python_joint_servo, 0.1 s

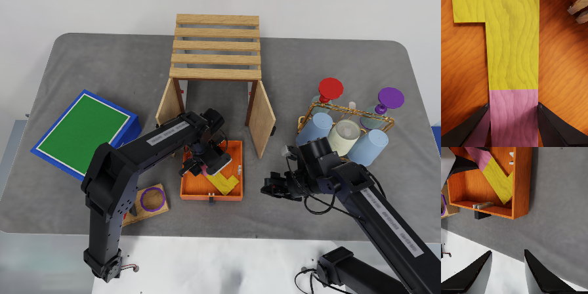R joints 24 66 53 -56 -30 28, 189 -126 142, 5 57 -82, 3 -82 -57, 29. L joints -36 120 89 -59 10 99, 298 48 16, -13 -13 -98, -70 72 0, 42. Camera 1 1 855, 40 0 -92, 2 -100 1
right.servo_j([0.418, 1.152, 0.929, -0.981, -0.526, 0.492])
right.gripper.move(0.029)
left.servo_j([-0.626, 2.091, 1.548, -1.022, 0.166, 1.734])
left.gripper.move(0.042)

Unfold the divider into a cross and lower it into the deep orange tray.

right.servo_j([0.316, 1.167, 0.989, -1.020, -0.706, 0.387])
right.gripper.move(0.030)
left.servo_j([-0.624, 2.073, 1.579, -1.069, 0.167, 1.737])
left.gripper.move(0.020)
